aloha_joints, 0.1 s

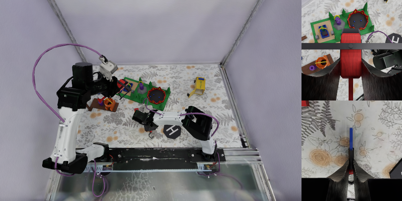R joints 66 115 75 -39 18 54, 176 35 19, 36 6 -93, 19 -98 1, 9. L joints -11 68 95 -64 24 15, 253 191 377, 65 -54 -54, -63 -77 0, 34. Camera -170 14 965, 51 2 -86, 0 -100 -2
[-0.195, 1.178, 1.662, -1.117, 0.424, 0.262, 0.38, 1.155, 2.001, 1.304, -0.673, 0.306, 0.938, 0.10]

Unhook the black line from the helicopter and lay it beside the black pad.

[-0.195, 1.178, 1.662, -1.117, 0.424, 0.262, 0.00, 1.156, 2.008, 1.320, -0.660, 0.306, 0.940, 0.00]
